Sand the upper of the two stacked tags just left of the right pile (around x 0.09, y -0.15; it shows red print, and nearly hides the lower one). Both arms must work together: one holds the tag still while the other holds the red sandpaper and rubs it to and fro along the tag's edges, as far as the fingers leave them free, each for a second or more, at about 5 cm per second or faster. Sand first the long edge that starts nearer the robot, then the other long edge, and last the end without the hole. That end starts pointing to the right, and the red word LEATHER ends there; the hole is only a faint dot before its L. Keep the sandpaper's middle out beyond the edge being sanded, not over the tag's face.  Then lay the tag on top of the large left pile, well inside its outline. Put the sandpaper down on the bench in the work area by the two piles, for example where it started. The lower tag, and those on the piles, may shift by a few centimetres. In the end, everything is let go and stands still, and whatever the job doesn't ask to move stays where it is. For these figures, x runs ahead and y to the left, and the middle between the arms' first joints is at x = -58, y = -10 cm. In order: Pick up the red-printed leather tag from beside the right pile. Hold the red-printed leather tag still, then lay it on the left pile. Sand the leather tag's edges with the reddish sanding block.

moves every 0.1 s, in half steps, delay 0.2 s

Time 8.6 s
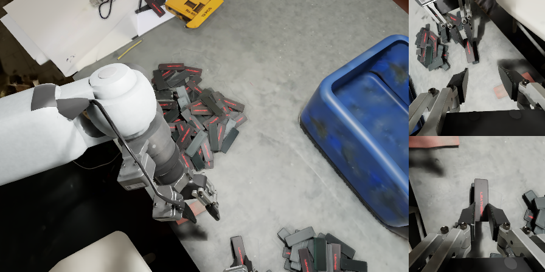C569 R518681252508578562595475520020e507598117 L502664268540582460409541494043e387606270

R442466514512508474490
R450478517509506482490e500494520
R461486518506502489490e501476528
R482486517506500489490
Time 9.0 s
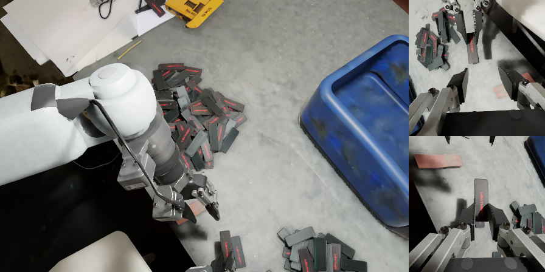C569 R508674254528569566589455509020e508597116 L502664268540582460409541494043e387606270

R489488514504502491490
R485492514504502491490e500480530
R484492515503502492490e500470533
R491494508
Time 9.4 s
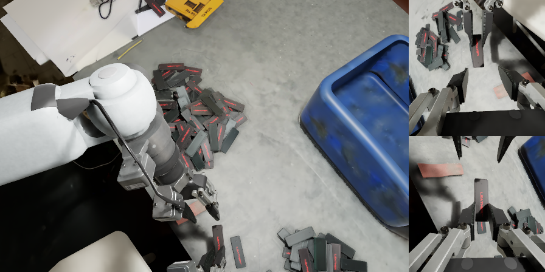C569 R507672257535565568585448506020e508595120 L502664268540582460409541494043e387606270

R495492506
R495496504
R495494504
R495496504
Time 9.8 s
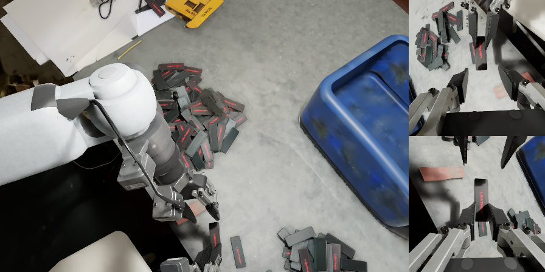C569 R506671257537564567584446505020e508592123 L502664268540582460409541494043e387606270

R495496504
R498496503
R498496503
hold
hold
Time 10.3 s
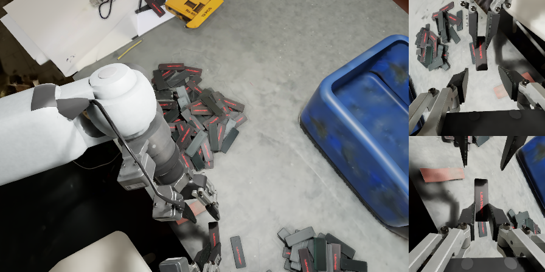C569 R506671258536564568584446505020e508592123 L502664268540582460409541494043e387606270

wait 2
L507510498
L511518496
L510522493
L508520493
L506518495e507486500
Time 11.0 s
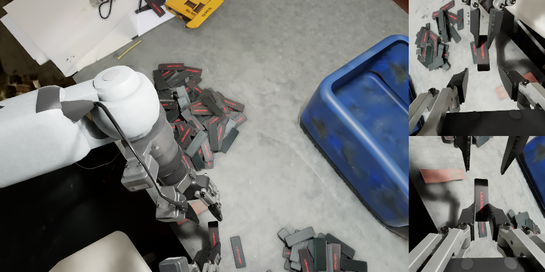C569 R506671258536564568584446505020e508592123 L504666267540582460409541494043e388606270

L508516493e506482502
L500514500
L502512497
L506512492
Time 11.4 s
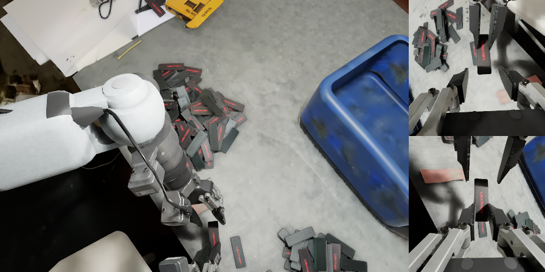C569 R506671258536564568584446505020e508592123 L505669267540582460409541494043e390605270

L505510494
L501506496
Le502490501
L498504499500502500460e502490501
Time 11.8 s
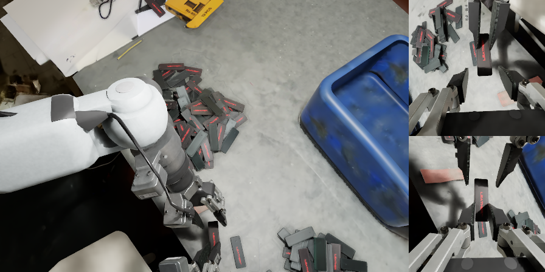C569 R506671258536564568584446505020e508592123 L506670266540582460409541494043e390605269

L499502502502502501460
L499500502500500500468
L501500498500500500481
L501500498500500500481
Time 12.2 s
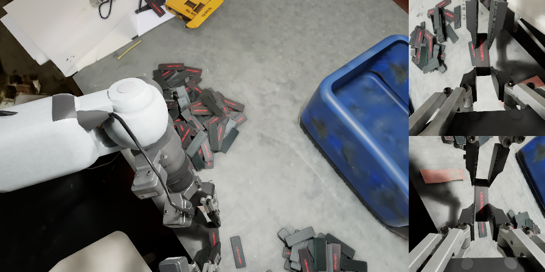C569 R506671258536564568584446505020e508592123 L505671266539583460409541495020e391604269

L501500498500500500481
hold
hold
hold
hold
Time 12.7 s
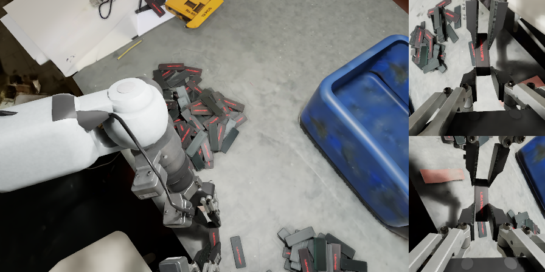C569 R506671258536564568584446505020e508592123 L505671266540582460409541495020e390604270

R500500497500500500527
R500502497500500500527
R491508488505514506524e500494507 L492488524498490489490
R488516479509528512508e498510513 L480478553496478479490
R471524488508530513500 L459482564495472476490
R464526501509532514500 L456484552495474474490
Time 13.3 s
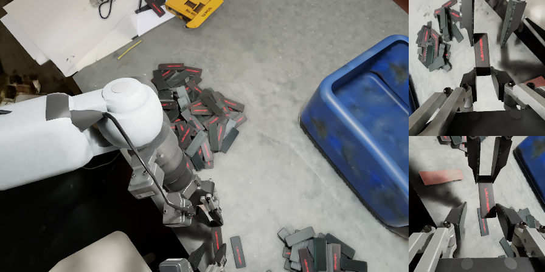C569 R505671256541563566586450494046e507594125 L505668271549578462413548487020e382605272

R465522514511532516500 L454488535495476474490
R467522518511532516500e481538556 L449492534495474476490
R476518522511534516500e478532559 L450496527495476476490
R482516524510534513500 L452496524494476475490
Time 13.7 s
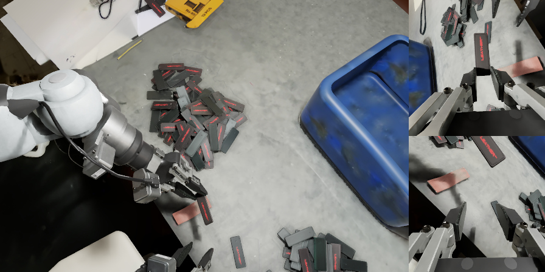C569 R499675257547563561588459474046e505602131 L498665281568567470426561471020e362609276

R486518522509534514500 L453500522494474475490
R485518524509534514500 L454500521495474476490
R488514523509534514500 L458502516495476476490
R486516525509534514500 L461502516495476476490
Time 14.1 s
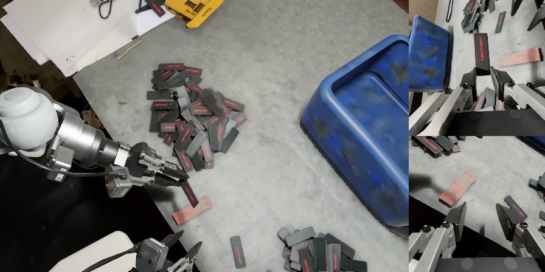C569 R494678263556564553581473448046e498610144 L489663288585550485449573454020e340612274

R492514524509534514500 L462504514492474477490
R493514522509532514500 L464504511494476478490
R500510513506522509500 L476506502497486488490
R500510510504520508500 L482506501497486488490e475516484
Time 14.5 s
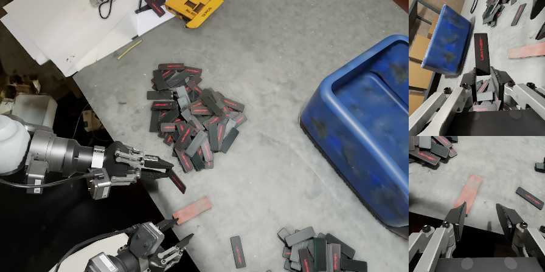C569 R491680267559566546571484431046e492617153 L483662292594535499470578445020e328613271

R502510511504522508500 L484496508496484485490e476518485
R496510515507520508500 L479508504495486486490
R504508505504514505500 L488504503499492492490
R503508502502514504500 L489504502498492493490
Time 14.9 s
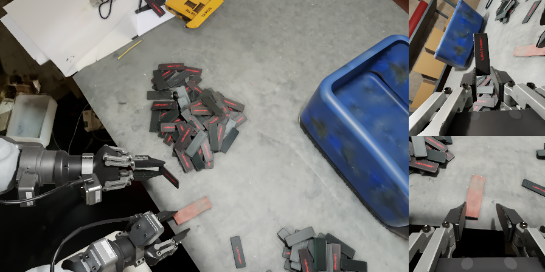C569 R489682270561568540561492421046e487620159 L479662294596525509485579441020e323616268

R502506507504518505500e484492525 L489498504498488489490
R497508510504518508500e482490531 L486504505497486488490
R506504509504516505500 L489506502496488489490
R508502503500510503500 L494504498498494493490
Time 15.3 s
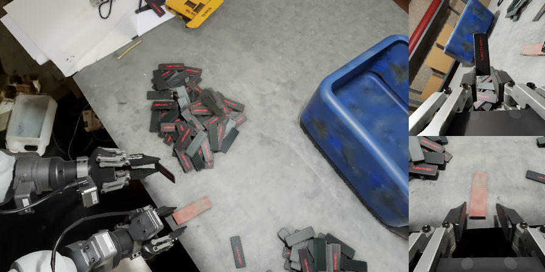C569 R488683272562570535551498414046e483621163 L477662295597517518498579439020e321617266

R506502499 L497502498
R505502496
R504502498
R504502498
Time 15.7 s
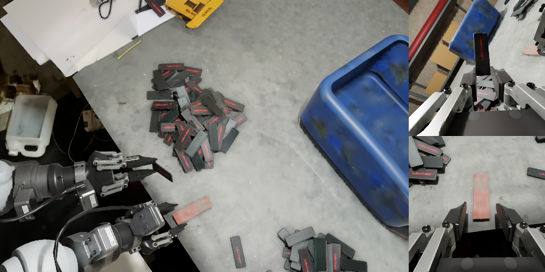C569 R489683273562571533548499412046e481620165 L476662295597514520502578438020e320619266

hold
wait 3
R509508504500502500500
R517514510
R518520509
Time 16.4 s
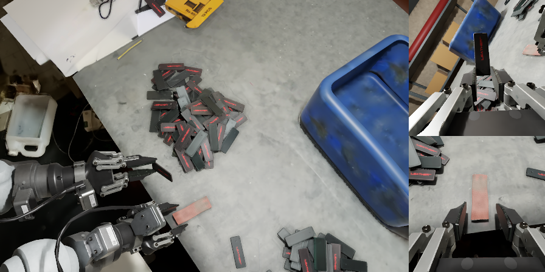C569 R490684273562571533547499412046e481621165 L476662295597514520502578438020e320619266

R515520506500502500500
R508518503e497492508
R503514502e498488509
R503504502
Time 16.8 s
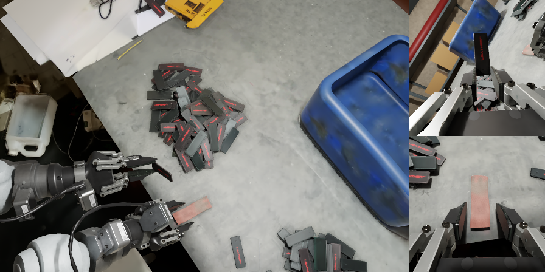C569 R492687275562571532546499411046e480621166 L476662295597514520502578438020e320619266

hold
R502502501501500498460
R502502501501500498460
R500502500500500500464
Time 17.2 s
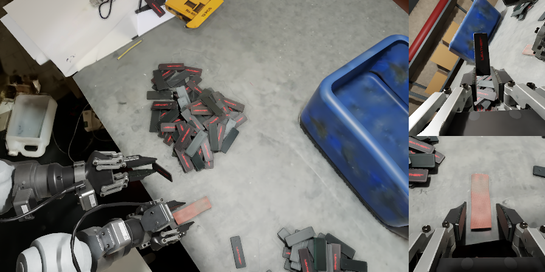C569 R493688275563571532546499411036e480620167 L476662295597514520502578438020e320619266

R498502499500500500475
R498502499500500500475
R498502499500500500475
R498494499
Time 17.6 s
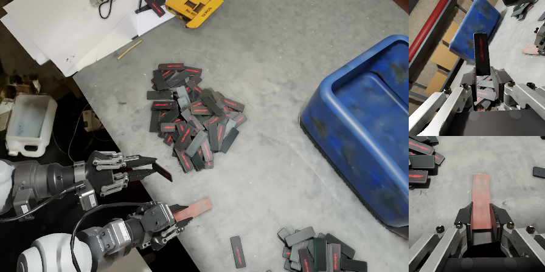C569 R493688275563571532546499411026e481620166 L476662295597514520502578438020e320619266

R498488499
R492470497506500515490
R489452494514498528490
R491442498520498533490
R483446502520498533490e544480451
R477450508520498533490e538480456
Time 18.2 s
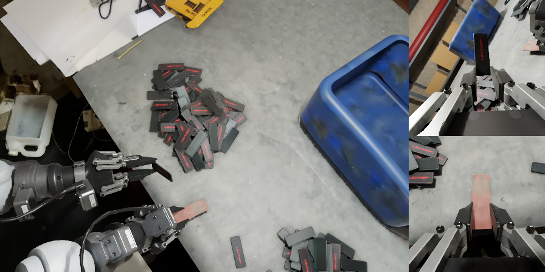C569 R490682274551578538546513412026e486618160 L476662295597514520502578438020e320619266

R483448510519498532490
R484454511519498532490
R486458512520498533490
R486466512519500534490
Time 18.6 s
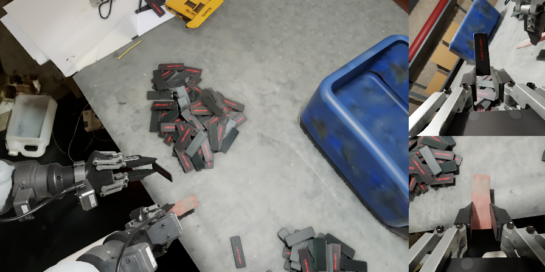C569 R486675275533582547542532415026e492617153 L476662295597514520502578438020e320619266

R488466513518500533490
R491468516518498533490
R494470515518498533490
R502474514518500533490
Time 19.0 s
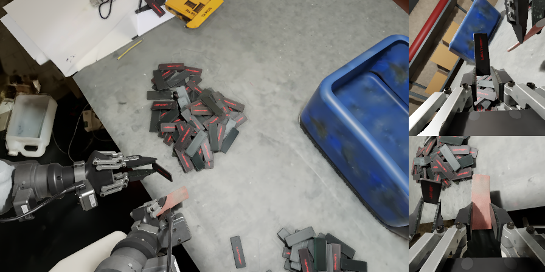C569 R481669278511581558533552421026e494620145 L476662295597514520502578438020e320619266

R504476515518502533490
R506480515518502533490
R506480515518500533490
R512484511516500532490
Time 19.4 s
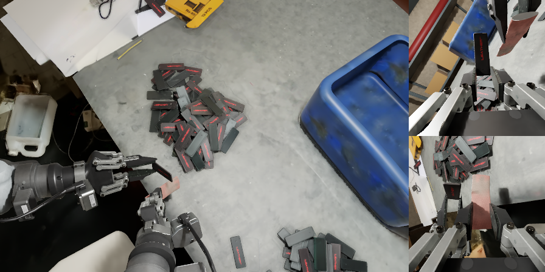C569 R478663282489572569518570431026e494626139 L476662295597514520502578438020e320619266

R514486511516502532490e472552487
R514490511510502520490e470546500
R510490513504502508490
R506488509
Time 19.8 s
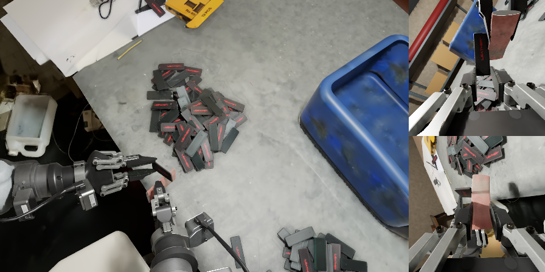C569 R479661284476562575504578437026e492631136 L476662295597514520502578438020e320619266

R505490504
R505490504 L502502497
R505490504 L502502497
R506490502 L502502497
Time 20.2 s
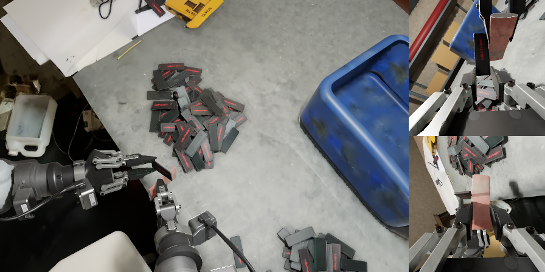C569 R479661285475561575503578438026e490633137 L477662296597513520502578438020e320618266

R505490504
R503490502
R503492502
R503492502
R503494502 L500502497
R502494501 L498504496
R502496501 L498504496
L498506496
L498506496
L498506496
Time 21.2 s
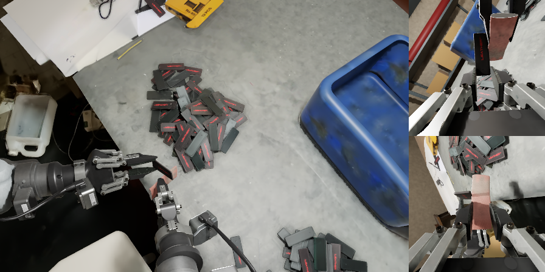C569 R479660285475561575503578438026e490633137 L477661296597513521502579438020e320619266

R486510509 L498508496
R471522516 L498508496
R487512500 L499508494
R506496479e493514490 L502504487
R523484470e496514482 L501504488
R532480471 L498508499
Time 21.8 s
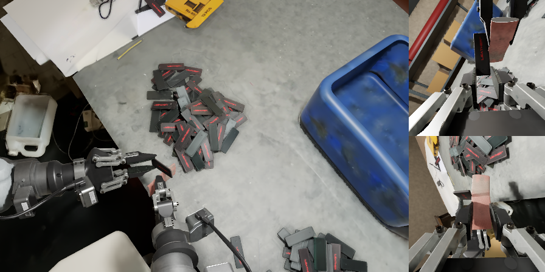C569 R479661286476560576503579438026e489634137 L476661296597513521502579438020e320618266

R510496493 L496510505
R482516514 L496510505
R460528527e472522527 L495508504
R451530528e471524528 L498504496
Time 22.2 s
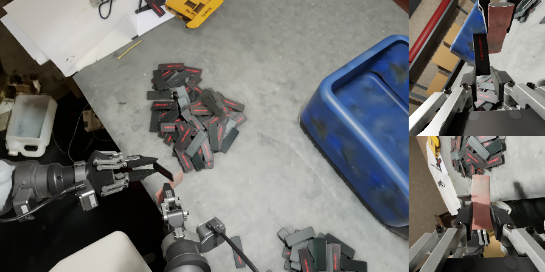C569 R482659283476560576503579438026e488636136 L477661295597513520502578438020e320619266

R474514505 L503502490
R503494482 L504502488
R523484470 L503502490
R530480470 L498504499
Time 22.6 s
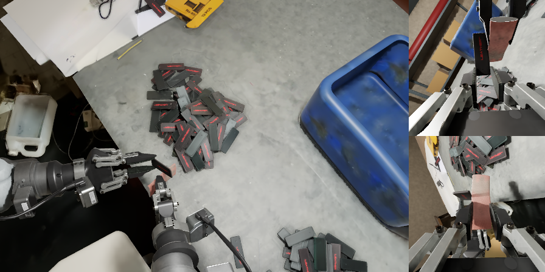C569 R479661286476560576502579438026e486638139 L476662296597514521502579438020e320618266

R509494492 L495508506
R481512516e482514517 L494508508
R460526527e475518526 L495506506
R451528528
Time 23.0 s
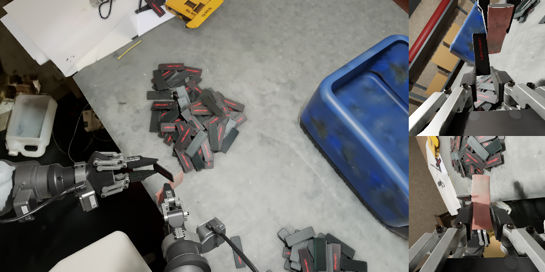C569 R482659283476561576503579438026e487638136 L476662296597514520502579438020e320619266

R472512507 L506496489
R498494483 L506494485
R519482472 L507496488
R529478472 L502498497
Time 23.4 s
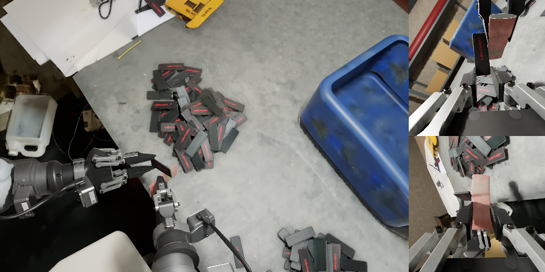C569 R479661286476560576502579438026e485639139 L476662296597514521502579438020e320618266

R508494493 L497502508
R484510515 L494506511
R461524528 L496506509
R451528528
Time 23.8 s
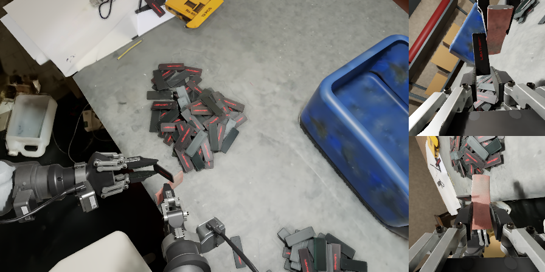C569 R482659283476560576503579438026e486638137 L477662295597514520502578438020e320619266

R472512507 L502498491
R496494485 L503496490
R519482472 L503496492
R530478470
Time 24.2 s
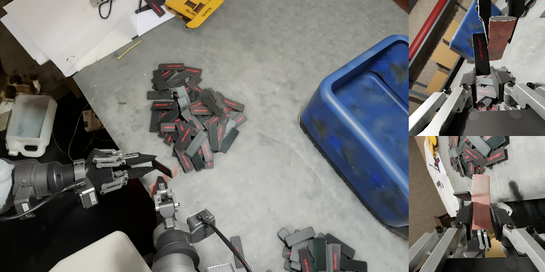C569 R479661285475560576502579438026e485639138 L476662295597514520502578438020e320619266

R537480468 L497504508
R538486463 L494504511
R526470489e499498504 L494504511
R514452518e496490539 L496500512
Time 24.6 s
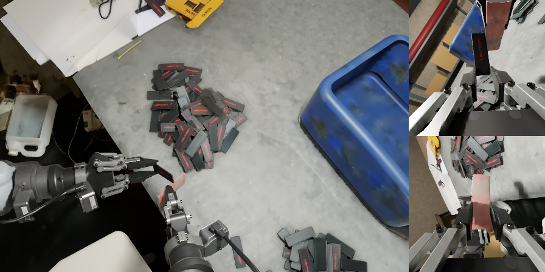C569 R485657280475560576502579439026e487637135 L477662294597513519501578438020e320619266

R494446541 L499490512
R496454542 L501490508
R484488535 L501492506
R473514530 L500494503
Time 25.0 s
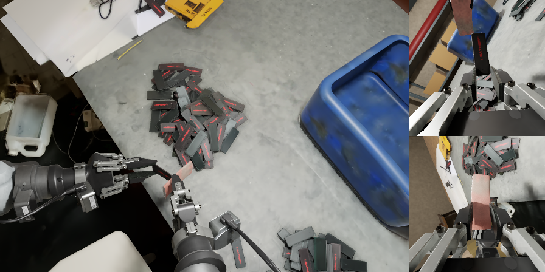C569 R488645284475559577503580440026e487635141 L476663294597515520501578438020e320619266

R476530515 L502496501
R478532506
R482534504
R475538504
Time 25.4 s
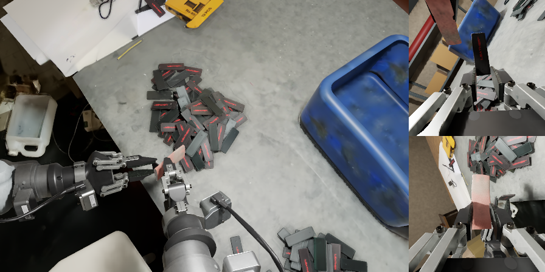C569 R484643290475559577502580440026e486633147 L476662295597514520501578438020e320619266

R478536503
R486532499
R486532495
R489534492e506500489
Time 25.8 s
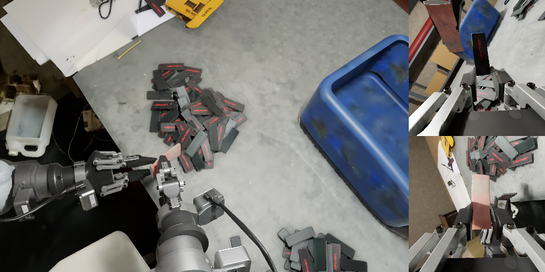C569 R482646292475559577503580440026e485634147 L476662295597514520501578438020e320619266

R487536490e507500488
R492534487
R493528490
R494526491
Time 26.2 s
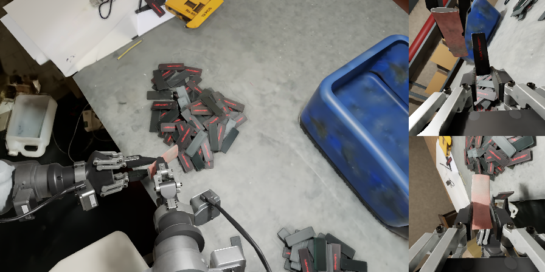C569 R480648292475559577502580440026e485634146 L476662295597514520501578438020e320619266

R496522492
R496522492
R496522492
R496516495
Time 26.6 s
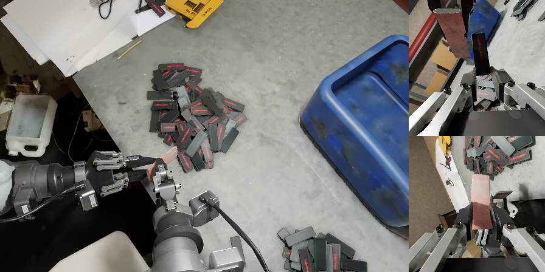C569 R480649291475559577502580440026e485634146 L476662295597514520501578438020e320619266

R498508496
R500506497
R500506497
R498506499
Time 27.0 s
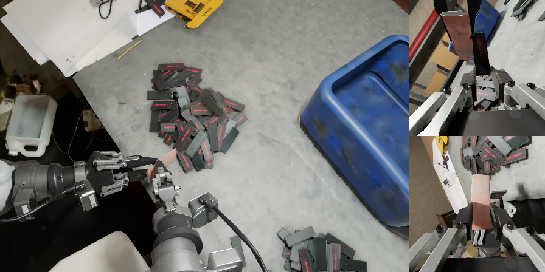C569 R480651291475560576503579439026e485634146 L476662295597514520501578438020e320619266

R484516511
R469524522
R486510505
R515490484
R539478472
R546474472 L496502509
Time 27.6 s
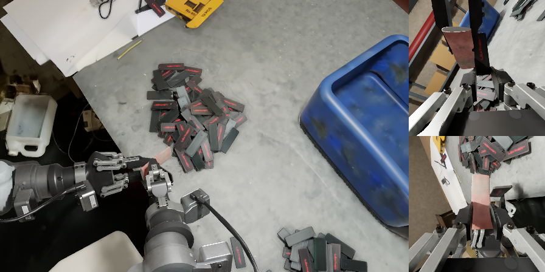C569 R477653291474560576503579438027e485635146 L477662294597514519501578438020e320619266

R518490493 L496502509
R488510516 L497502508
R466522529
R457526530 L502498494
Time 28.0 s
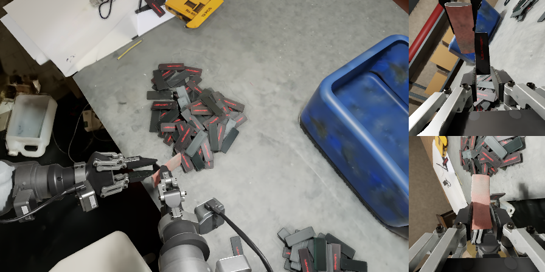C569 R482650289475560576503579439026e486634144 L476662295597514520501578438020e320619266

R485508506 L503496492
R516490485 L503496492
R537478470 L504498495
R544474471 L499502504
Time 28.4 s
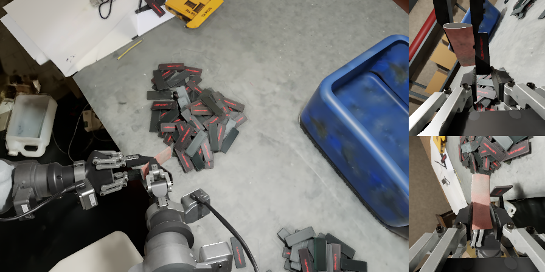C569 R477653291474560576503579438026e485635146 L477662294597514519501578438020e320619266

R518492493 L497502508
R487510518 L497502508
R464522531 L498502506
R457526530
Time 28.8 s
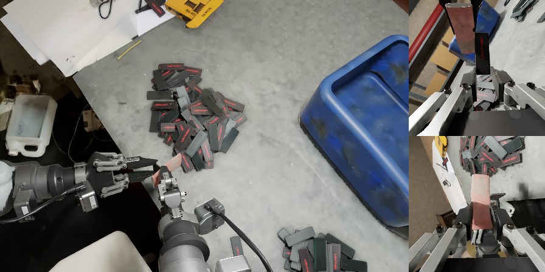C569 R482651289475560576503579438026e486634144 L476662295597514520501578438020e320619266

R488508506 L502498494
R518488483 L502498494
R537478470 L502498497
R544474471 L498502506
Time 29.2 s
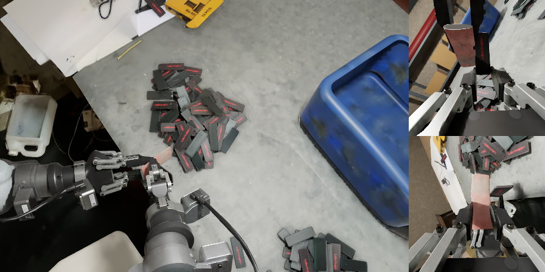C569 R477653292474560576503579439026e484635146 L476662295597514520501578438020e320619266

R516492495 L497502508
R488510519 L497502508
R466522529 L496502505
R458526529 L501500496
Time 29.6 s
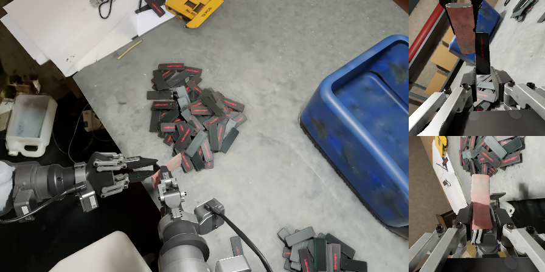C569 R481651290475560576503579439026e486634144 L476662296597514520502578438020e320619266

R487508508 L502498494
R516490485 L502498494
R536478472
R544474471 L499502504
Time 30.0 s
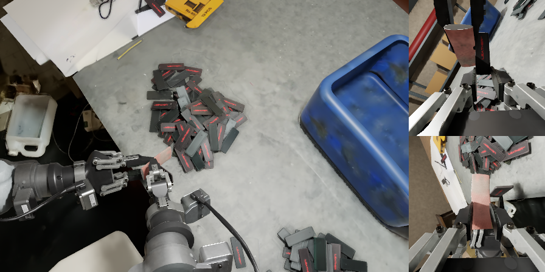C569 R477653292474560576503579439026e484635146 L476662295597514520501578438020e320619266

R544466475501506496490 L497504508
R542458481500508493490 L497504508
R523478480502508494490 L499502504
R511498478502506497490
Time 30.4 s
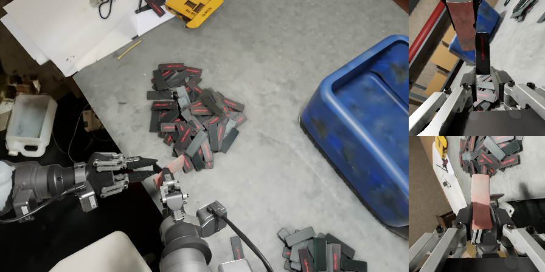C569 R484649287476561576503578438026e487634142 L477662295597514520502578438020e320619266

R500516477501504498490 L501504496
R500512483 L501504496
R498502493 L501504496
R494500501502502497490 L500502497
